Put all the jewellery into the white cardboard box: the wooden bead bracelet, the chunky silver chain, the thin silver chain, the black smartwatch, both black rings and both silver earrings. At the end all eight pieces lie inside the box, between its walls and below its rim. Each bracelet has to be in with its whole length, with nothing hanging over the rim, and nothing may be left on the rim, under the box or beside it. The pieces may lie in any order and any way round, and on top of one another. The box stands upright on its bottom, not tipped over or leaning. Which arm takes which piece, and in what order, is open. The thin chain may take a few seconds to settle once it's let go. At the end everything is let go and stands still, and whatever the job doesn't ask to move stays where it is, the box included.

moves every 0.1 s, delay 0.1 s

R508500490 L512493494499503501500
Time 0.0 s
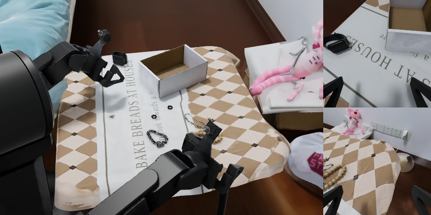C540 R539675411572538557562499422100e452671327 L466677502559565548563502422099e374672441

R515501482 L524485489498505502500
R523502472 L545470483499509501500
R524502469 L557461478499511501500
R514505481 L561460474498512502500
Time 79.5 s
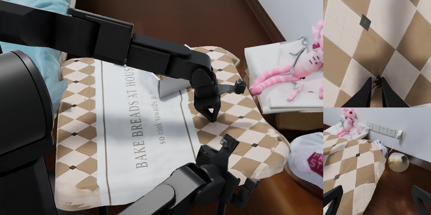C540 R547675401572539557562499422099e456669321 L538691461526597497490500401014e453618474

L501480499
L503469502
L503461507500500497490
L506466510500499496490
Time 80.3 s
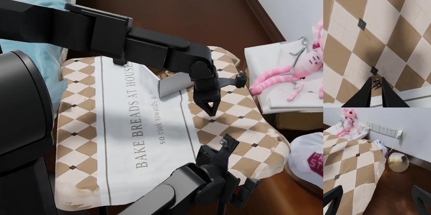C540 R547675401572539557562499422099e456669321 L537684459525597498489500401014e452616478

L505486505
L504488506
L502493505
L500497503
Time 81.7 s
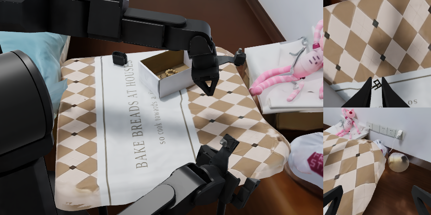C540 R547675401572539557562499422099e456669321 L534669466522597497489500401014e448610486

L466497554501499508490
L465501557501499508490
L466502558501498509490
L467503559501497509490
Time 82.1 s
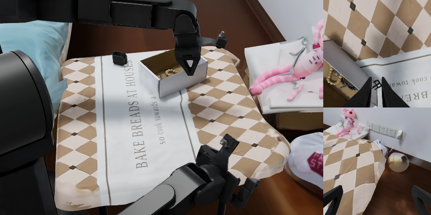C540 R547675401572539557562499422099e456669321 L520666488510600497487498401014e439605496

L471513554502497509490e491486510
L473522547502496508490e497490505
L479536534503497507490
L485546522501497504490
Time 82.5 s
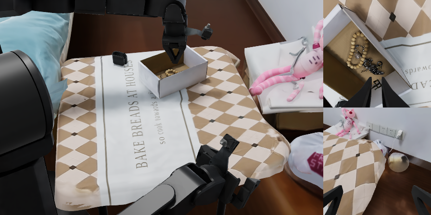C540 R547675401572539557562499422099e456669321 L512671504503600498488499401014e435602499

L489546512501497504490
L490544503501499505490
L499527494501501503514
L500513495501500502513
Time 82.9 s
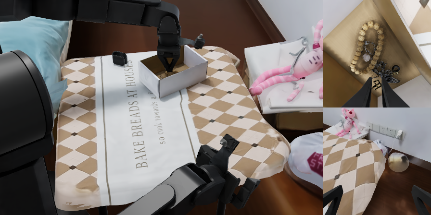C540 R547675401572539557562499422099e456669321 L509683508501600498491498400016e436605497

L499508498502501502511
L498508498
L498508498
L498508498
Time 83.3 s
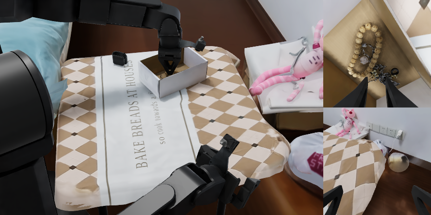C540 R547675401572539557562499422099e456669321 L509683509501600499491499400026e437605497

L499507497
L499506497
L499504498
hold
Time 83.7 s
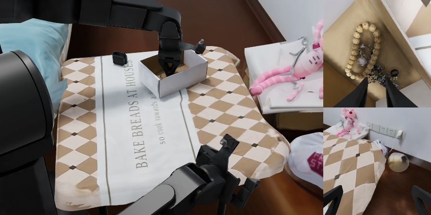C540 R547675401572539557562499422099e456669321 L509685508500600499490499401026e438606496

hold
hold
L499488500
L499476501
L495463503499502498500
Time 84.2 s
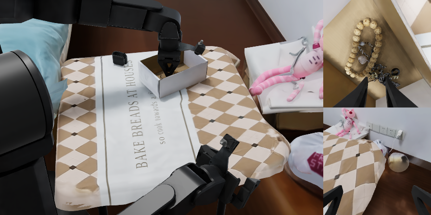C540 R547675401572539557562499422099e456669321 L508684507497600500490500400026e437605497

L489453514499502497500
L477458526499511496500
L470469527499520496500
L462483529500523498517e469477520
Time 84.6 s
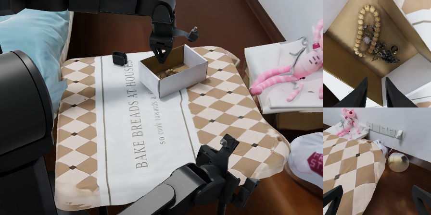C540 R547675401572539557562499422099e456669321 L502673511498600499476499403026e429600503

L459489532500525499517e472477517
L456491536502524500522
L456493538502522499515
L453495540501521500521
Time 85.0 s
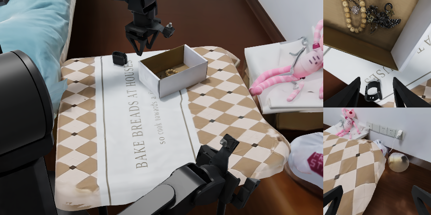C540 R547675401572539557562499422099e456669321 L487671520499600498439498421051e420594509

L454494541501521499515
L463500534500518498513
L472505525499515497507
L485514512499508498500
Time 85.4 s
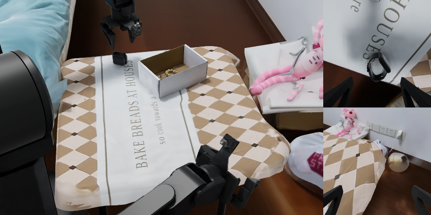C540 R547675401572539557562499422099e456669321 L469674537499600502414500448073e413592512

L491521501498502499500
L494517498
L492507501
L499497501
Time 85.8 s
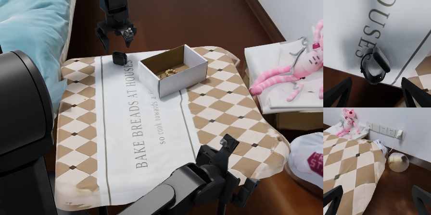C540 R547675401572539557562499422099e456669321 L466680537499600500413499450073e412594512

L500496502
L501496502
L501496502
L500497502
L501497501
L501497501
L502497500
L502497500
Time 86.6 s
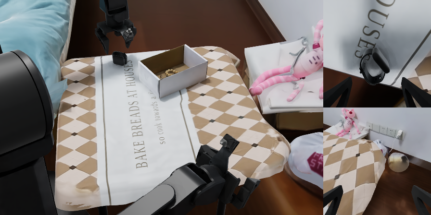C540 R547675401572539557562499422099e456669321 L466680537499600500413499450073e412594512

hold
hold
hold
L502507499
L503513498500501499500
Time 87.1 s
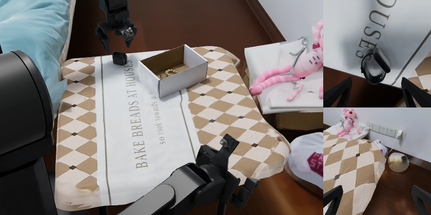C540 R547675401572539557562499422099e456669321 L467680537500600499414500450073e412594512

L498513501
L496516499501501503500
L496519498501501503500
L496520496
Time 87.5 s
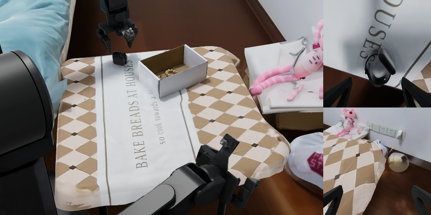C540 R547675401572539557562499422099e456669321 L468682538502600500414502450073e413594512

L495516497
L496514499
L497514499e509502497
L497516498
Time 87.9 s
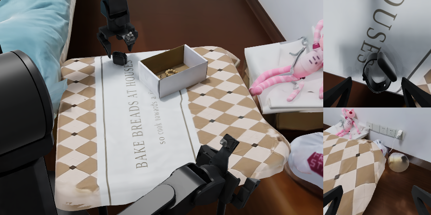C540 R547675401572539557562499422099e456669321 L468685538502600500414502450073e414595511

L497513497
L499508500501500501460
L498507500501500502460
L497507499500501502469
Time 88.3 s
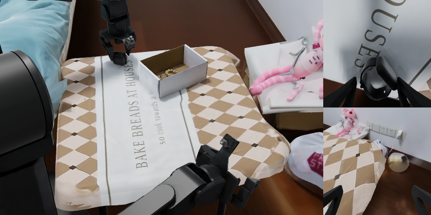C540 R547675401572539557562499422099e456669321 L468688537502600499414501450054e416596511

L497507499500501502479
L497507499501501502479
L497507499501500502479
L497506498
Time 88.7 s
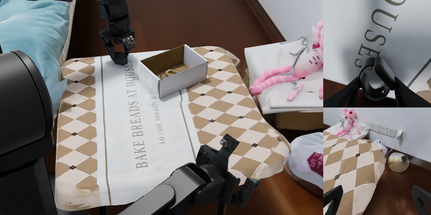C540 R547675401572539557562499422099e456669321 L468688537501600499413501450050e416596510

L497506499
L497506499
L497506499
L497506498
L497506498
L497506499
L497506499
L497496499
L497486498
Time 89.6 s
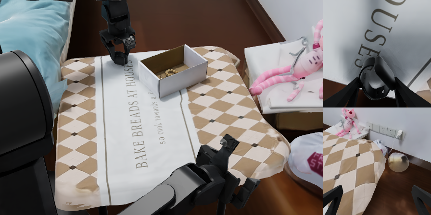C540 R547675401572539557562499422099e456669321 L468688537501600500414501450050e416595511

L499467498500501499490
L504449499500501496490
L511444501502501495490
L517451495502501495490
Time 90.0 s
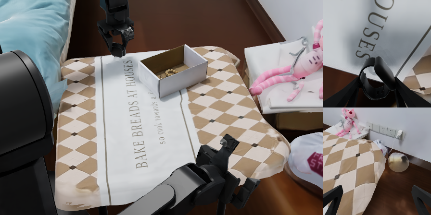C540 R547675401572539557562499422099e456669321 L467675537499600501414500449050e412591512

L528468483500502496490
L535477481501502496490e517485495
L547487475501501496490e532489490
L557493469503503498490
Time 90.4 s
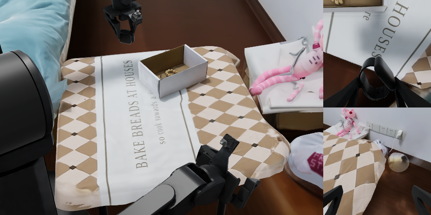C540 R547675401572539557562499422099e456669321 L477663532505600502415505448050e413585512

L559500466501502497490
L556501470502501497490
L549505475
L545508477501500498490
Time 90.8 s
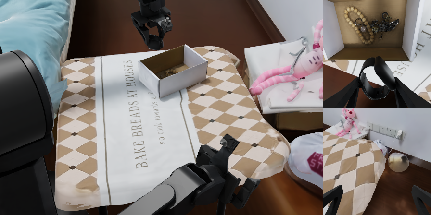C540 R547675401572539557562499422099e456669321 L500662519509599505414510451050e430585505

L535520484502499498490
L524531488501499499490
L508546495
L501553497
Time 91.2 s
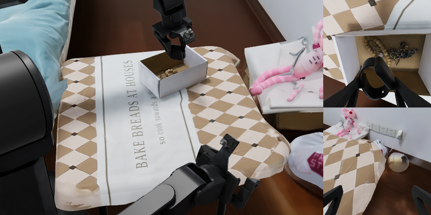C540 R547675401572539557562499422099e456669321 L514669512514599506414515451050e444588495

L497543500
L496531502501498502490
L497515504502499501515
L497507503502499501515
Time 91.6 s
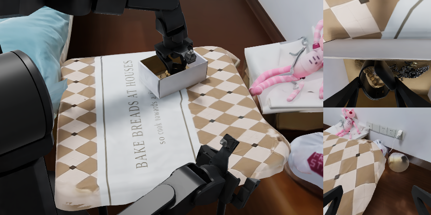C540 R547675401572539557562499422099e456669321 L515683511513599506414514450051e451595487

L498504500500500501513
L498504497
L498504500
L499504499
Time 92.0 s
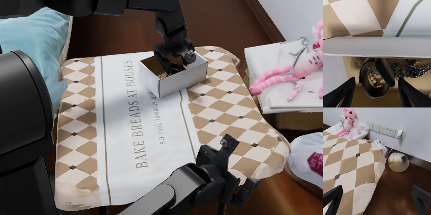C540 R547675401572539557562499422099e456669321 L515683512513599507415514450063e451595487

L498504499
L499503498
L499502498
hold
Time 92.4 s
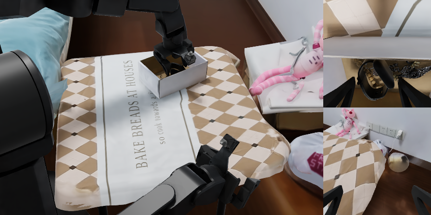C540 R547675401572539557562499422099e456669321 L514684512512599507415514450063e451596487

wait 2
L500487499
L500474499
L506451495497501497500
L504431507500500496500
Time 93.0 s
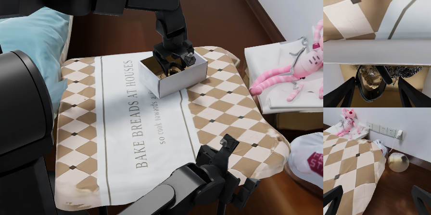C540 R547675401572539557562499422099e456669321 L513681509508599507414511451063e450594489

L504427512500500495500
L500435510499501496500
L493452517499500497500
L487462527499500497500
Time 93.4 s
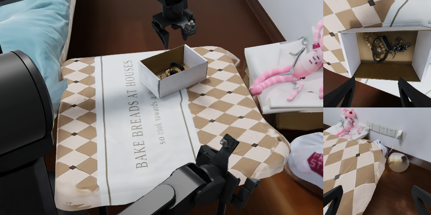C540 R547675401572539557562499422099e456669321 L513655512510599506413512452063e442582496

L481474537
L481482538501497498500
L487489526501497499500
L492492516501497499500
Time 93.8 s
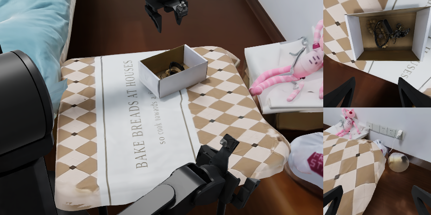C540 R547675401572539557562499422099e456669321 L508650520511599506413513453063e439578499

L497493510
L497493508
L497493510
L497493508
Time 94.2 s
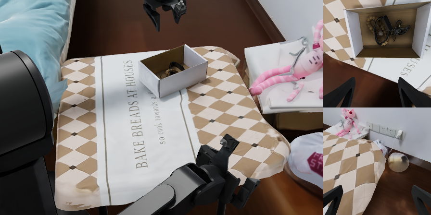C540 R547675401572539557562499422099e456669321 L507650521511599506413513452063e438577499

L497494508
L498496505
hold
hold
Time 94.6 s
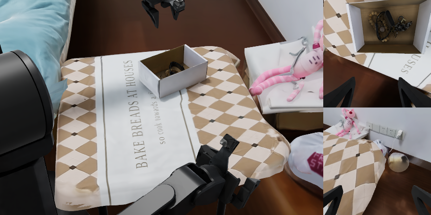C540 R547675401572539557562499422099e456669321 L506649524512599507414514451063e437577500

hold
hold
hold
hold
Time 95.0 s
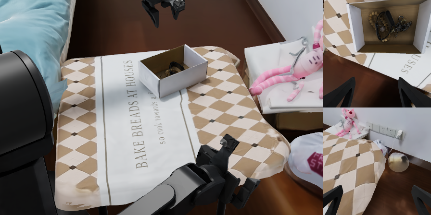C540 R547675401572539557562499422099e456669321 L507648524512599507414514451063e437577500

hold
hold
hold
hold
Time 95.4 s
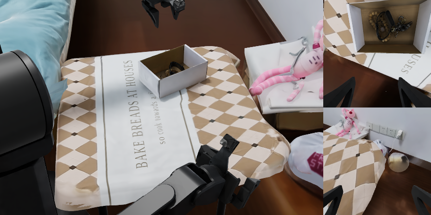C540 R547675401572539557562499422099e456669321 L507648524512599507414514451063e437576500

hold
hold
hold
hold
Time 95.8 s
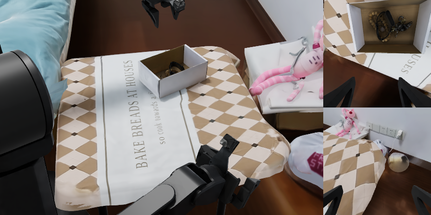C540 R547675401572539557562499422099e456669321 L507648524512599507414514451063e437576500

done
